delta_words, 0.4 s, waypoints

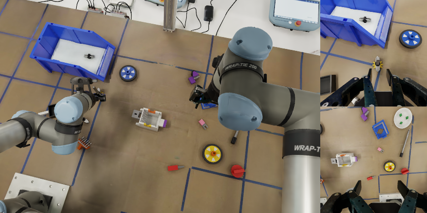R 162 647 197, -4 99 -13, 96 0 -29, 87. L -294 876 335, -4 87 49, 100 2 3, 39. Camera 972, 0 95 31, 100 0 0

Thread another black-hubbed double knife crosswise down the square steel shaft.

L up 26 near 16 tipaway 0 close 1
